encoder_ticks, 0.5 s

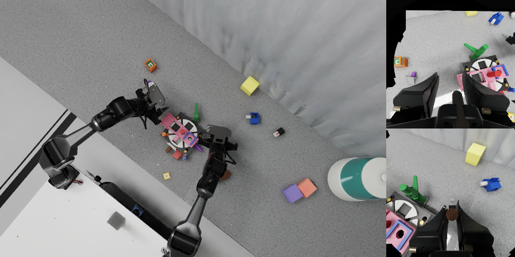R joints 15 113 -100 13 43 -15, 513 -125 106, 61 31 -73, 46 -89 1, 13. L joints -19 107 -107 -2 61 -1, 453 115 160, 54 -21 -82, -36 -93 0, 45. Camera 274 -165 1503, 13 9 -99, 61 -79 1
2219,3332,912,2201,2534,1874,13,1832,3265,828,2026,2742,2039,45

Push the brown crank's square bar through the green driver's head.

2321,3299,947,2222,2540,1853,0,1832,3265,828,2026,2742,2039,44
